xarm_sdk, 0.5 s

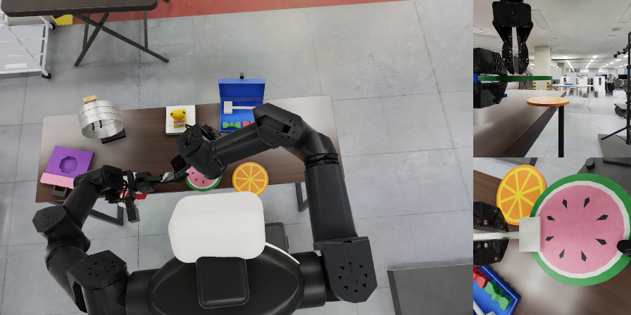R 408 -29 103, 8 -31 -95, 91 40 -6, 10. L 358 125 91, 8 -100 0, -1 0 -100, 7. Camera 38 -32 1269, 30 -2 -95, -11 -99 -1
right.set_servo_cartesian([408.0, -29.2, 102.9, -176.7, 18.1, 114.8])
right.set_gripper_position(90)
left.set_servo_cartesian([358.2, 125.2, 91.2, -90.1, -0.4, -175.6])
left.set_gripper_position(64)

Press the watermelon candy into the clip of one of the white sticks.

right.set_servo_cartesian([402.0, -22.2, 101.0, -176.0, 17.4, 115.3])
right.set_gripper_position(0)
left.set_servo_cartesian([358.7, 124.4, 90.8, -90.1, -0.3, -175.6])
left.set_gripper_position(0)
